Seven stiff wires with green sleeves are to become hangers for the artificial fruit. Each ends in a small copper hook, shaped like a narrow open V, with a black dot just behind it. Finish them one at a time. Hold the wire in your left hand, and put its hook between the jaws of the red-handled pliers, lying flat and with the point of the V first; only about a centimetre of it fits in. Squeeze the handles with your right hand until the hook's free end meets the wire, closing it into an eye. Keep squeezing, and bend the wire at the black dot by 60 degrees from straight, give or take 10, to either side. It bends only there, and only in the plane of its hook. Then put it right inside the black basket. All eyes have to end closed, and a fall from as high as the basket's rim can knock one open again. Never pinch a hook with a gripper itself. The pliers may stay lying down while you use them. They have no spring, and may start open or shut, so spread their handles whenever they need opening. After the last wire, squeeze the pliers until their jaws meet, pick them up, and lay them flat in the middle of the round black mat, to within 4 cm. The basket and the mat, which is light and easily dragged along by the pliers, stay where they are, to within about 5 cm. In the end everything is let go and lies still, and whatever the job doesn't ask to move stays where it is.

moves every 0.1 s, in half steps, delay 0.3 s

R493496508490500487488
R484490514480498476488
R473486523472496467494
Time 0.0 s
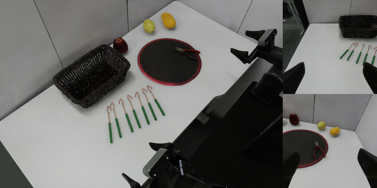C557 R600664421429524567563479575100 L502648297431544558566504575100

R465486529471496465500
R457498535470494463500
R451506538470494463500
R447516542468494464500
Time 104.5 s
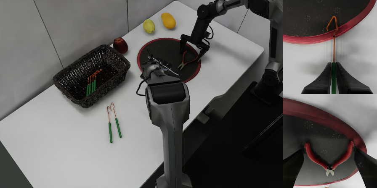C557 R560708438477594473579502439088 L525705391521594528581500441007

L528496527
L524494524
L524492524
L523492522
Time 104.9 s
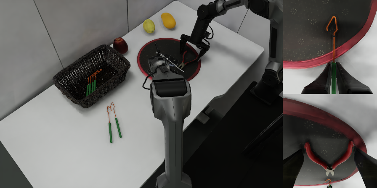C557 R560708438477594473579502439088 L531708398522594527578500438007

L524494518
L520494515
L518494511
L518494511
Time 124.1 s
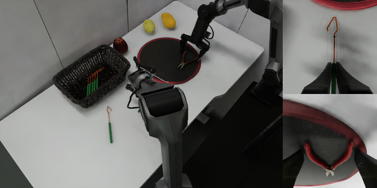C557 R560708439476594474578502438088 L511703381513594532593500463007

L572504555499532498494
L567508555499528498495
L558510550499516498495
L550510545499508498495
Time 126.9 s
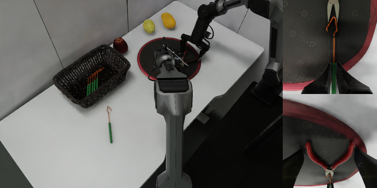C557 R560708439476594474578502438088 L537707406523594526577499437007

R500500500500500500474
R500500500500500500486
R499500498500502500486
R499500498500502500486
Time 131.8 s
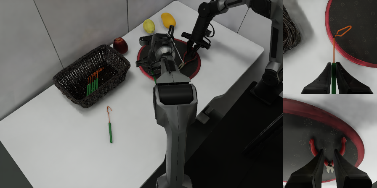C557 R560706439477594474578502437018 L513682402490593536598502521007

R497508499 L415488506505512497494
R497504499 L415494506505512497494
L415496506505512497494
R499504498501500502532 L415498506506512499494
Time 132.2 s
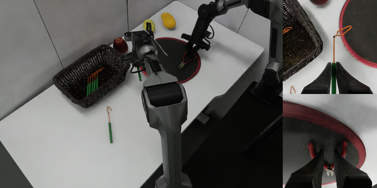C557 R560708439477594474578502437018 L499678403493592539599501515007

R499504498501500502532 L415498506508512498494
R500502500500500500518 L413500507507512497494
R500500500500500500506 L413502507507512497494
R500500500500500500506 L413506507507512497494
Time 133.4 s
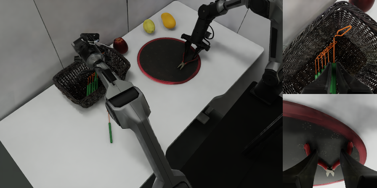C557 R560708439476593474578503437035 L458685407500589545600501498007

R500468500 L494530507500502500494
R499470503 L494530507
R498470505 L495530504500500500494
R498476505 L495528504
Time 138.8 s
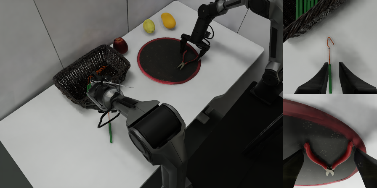C557 R560708439476594474579502438087 L474689356498594533599498512017

L497548499
L499532503
L499526503
L499522503
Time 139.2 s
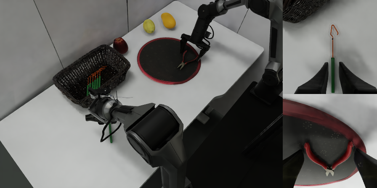C557 R560708439476594474579502438087 L473698351496594535599499513017

L499522503
L501518502
L501514502
L501512502
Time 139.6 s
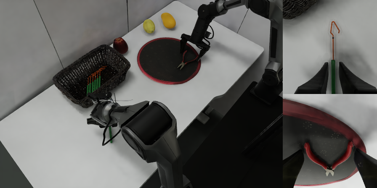C557 R560708439476594474579502438087 L473704351495594535599500513017

L499510503
L499510503
L501510502
L501506502
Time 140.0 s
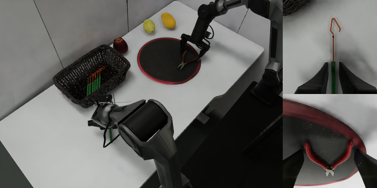C557 R560708439476594474579502438087 L473707351495594535599500514017

hold
L502498504
hold
hold
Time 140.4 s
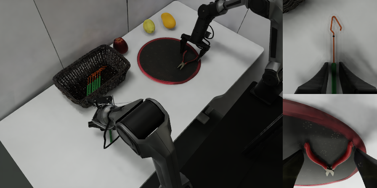C557 R560708439476594474579502438087 L473709351495593535599500513017

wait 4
L501498502499498498484
L499498503499498498484
L498498501500498500494
L497498499500500500495
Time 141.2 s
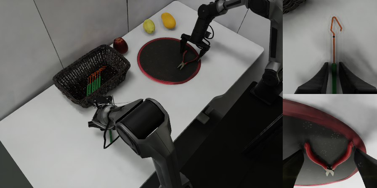C557 R560708439476594474579502438087 L473709351495593535599500514012

L497498499501502502495
L500484500
L500470500
L517460514500508500494
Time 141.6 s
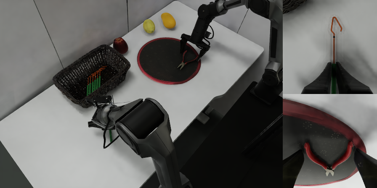C557 R560708439476594474579502438087 L473709351495593535599499515007

L532454531501514502494
L550462545501522502494
L561472551503526501494
L564480554503528501494
L565484556503530501494
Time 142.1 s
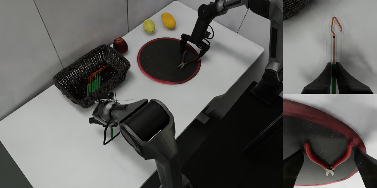C557 R560708439476594474579502438087 L476705353498594535600499510007

L564488557503530501494
L565494556501530502494
L566498553500530500494
L566500553500530500494
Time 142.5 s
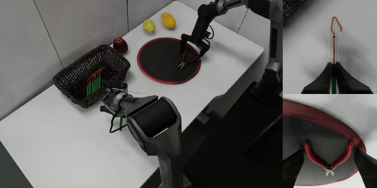C557 R560708439476594474579502438087 L487702362504594535600499493007

L566500553500530500494
L566502553501530502494
L568502552501532502494
L568502552501532502494
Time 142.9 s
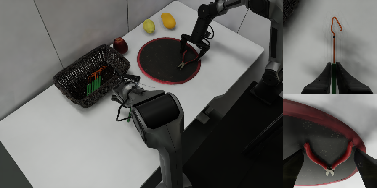C557 R560708439476594474579502438087 L497702370509594534597498477007

L567502555500530500494
L566502553500530500494
L568502552500530500494
L568504552500530500494
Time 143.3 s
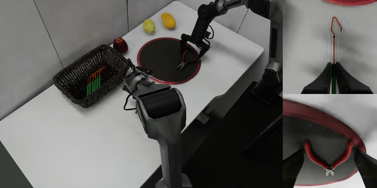C557 R560708439476594474579502438087 L508703379514593533592499462007

L566504553500528500494
L565506551501528502494
L558510550501522502494
L554512550501516502494
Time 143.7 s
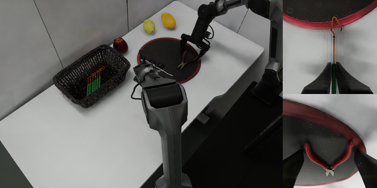C557 R560708439476594474579502438087 L519704388520594530585499448007

L546514547500510500494
L539512542
L526506528
L522500525
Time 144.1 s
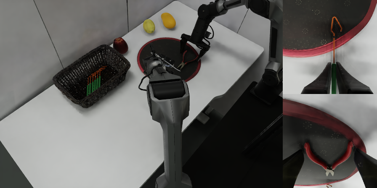C557 R560708439476594474579502438087 L527706396522594527579499439007

L522498523
L522496523
L520496519
L516496517
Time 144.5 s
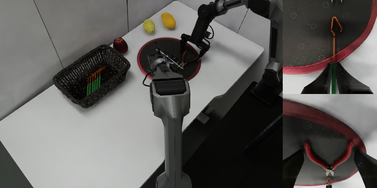C557 R560708439476594474579502438087 L532708401523594526578498437007

L515496517
L513496514
L513494514
L515496513
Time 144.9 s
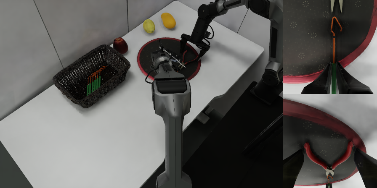C557 R560708439476594474579502438087 L534708404523594526578498437007

L511494510
L510494507
L506496504
L505496502
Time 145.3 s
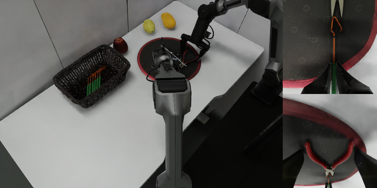C557 R560708439476594474579502438087 L536708406523594525578498437007

L505496502
L503496503
L503496503
L501496502
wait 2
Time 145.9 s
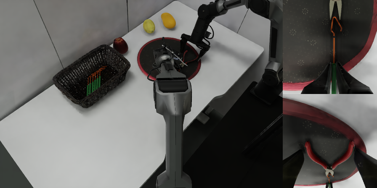C557 R560708439476594474579502438087 L537708407523594525578498437007

hold
R500500500500500500460
R500500500500500500460
R500500500500500500474
R499500498500500500487
R499500498500500500487
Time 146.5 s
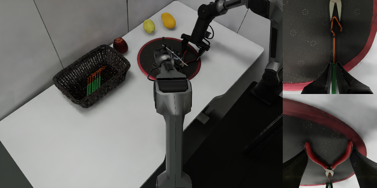C557 R560708439476594474579502438067 L537708407523594525578498437007

R499500498500500500487
L504498500502490499494
L507498497502480499494
L511498495502466499494
L515498493502456499494
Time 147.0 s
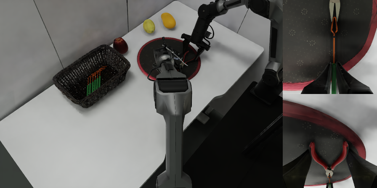C557 R560708439476594474578502438061 L537708406523594525578498437007

L516498492502452499494
L517498494503450501494
L518498496503450501494
L518498496503448501494
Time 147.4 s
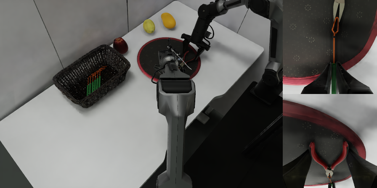C557 R560708439476594474579503438061 L539708405518594529587498451007

L519498498502450499494
L520498500502450499494
L518498501503450501494
L519498502503450501494
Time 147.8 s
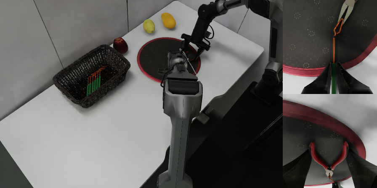C557 R560708439476594474579503438061 L542708404508594532597499477007

L512498503503466501494
L510498507501468502494
L510498508500468500494
L510498508500470500494
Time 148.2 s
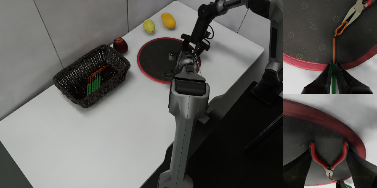C557 R560708439476594474579503439061 L545708404498594533600500504007

L512498508503468501494
L513498509503466501494
L512498508503468501494
L506498508501480502494
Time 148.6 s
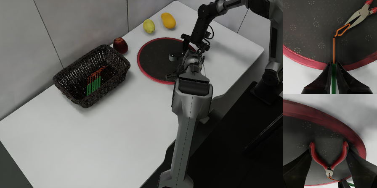C557 R560708439476594474578502438061 L547708404492594532598501521007

L503498505501492502494
L498498505
L498498505
L498498505
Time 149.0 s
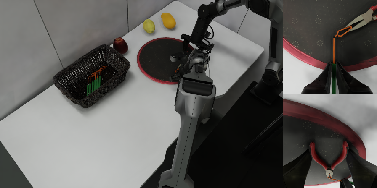C557 R560708439476594474579503438061 L549708405487594531594501535007

L498498505
L500498504
L499500503
hold
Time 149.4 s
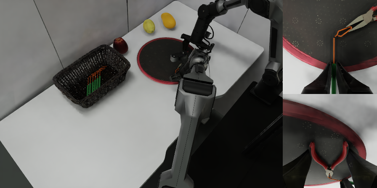C557 R560708439476594474578503438061 L549708405487594531593501536007

hold
R501500502500500500514 L498500501
R500500500500500500514 L498500501
R500500500500500500509 L490488492
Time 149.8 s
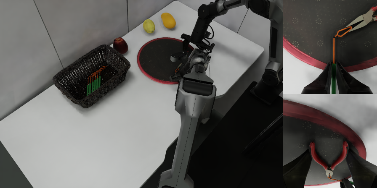C557 R560708439476594474578503438061 L549708405487594531593502536007

L485478481
L481454473
L478436471
L471428471
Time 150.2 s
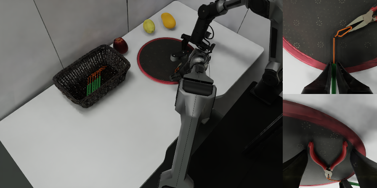C557 R560708439476594474578502438074 L548707405486594532594502535007

L462430471
L447444476495500498494
L435456479495502498494
L425466486495502498494
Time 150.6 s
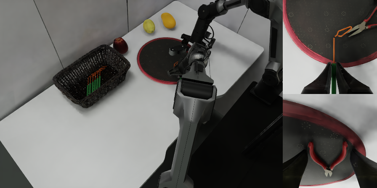C557 R560708439476594474578502438074 L545695404486592536594501534007

L422472488495504498494
L422478488495504498494
L422478492495506498494
L423480496497506497494
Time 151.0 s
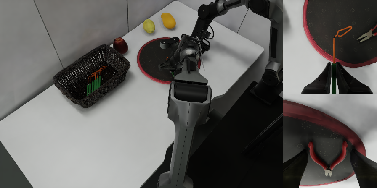C557 R560708439476594474578502438074 L534686404486592536594501533007

L422480498498506496494
L422482498498506496494
L423482500500506496494
L423484500501506497494
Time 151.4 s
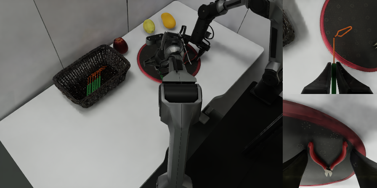C557 R560708439476594474578502438074 L520683404487592536595502530007

L423490500501506497494
L421494501500506496494
L422498503500506496494
L424504502498506496494
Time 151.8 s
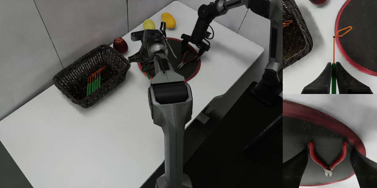C557 R560708439476594474578502438074 L505679406487591539596502526007

L424508502500506496494
L424510502500506496494
L426510501500508496494
L424512502502508495494
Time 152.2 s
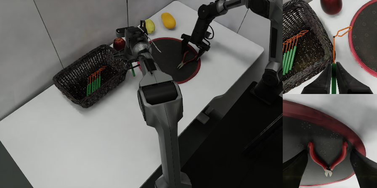C557 R560708439476594474578502438074 L491676408488590542597503523007

L425514504501508493494
L425518504501508493494
L427522503501508493494
L433532502499508494494
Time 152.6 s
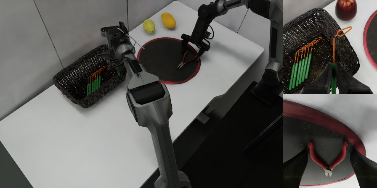C557 R560708439476594474578502438074 L477676409488589545598503519007

L436544501498506492494
L463564497494504492494
L489578494491504491494
L509582496491502491494
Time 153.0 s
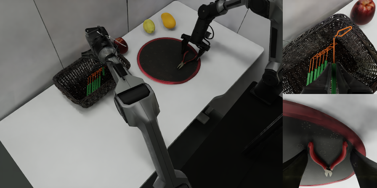C557 R560708439476594474578502438074 L462679410490588547599503516007

L515576500492502493494
L513556500494502492494
L513550500495502494494
L513546499495500494494
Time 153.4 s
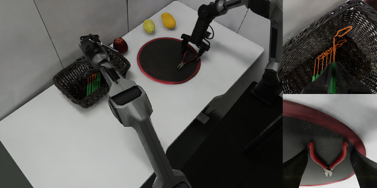C557 R560708439476594474578503438074 L458687409491589544599502515007

L513540499497500495494
L513540499497500495494
L513538499496500495494
L513536499495500494494
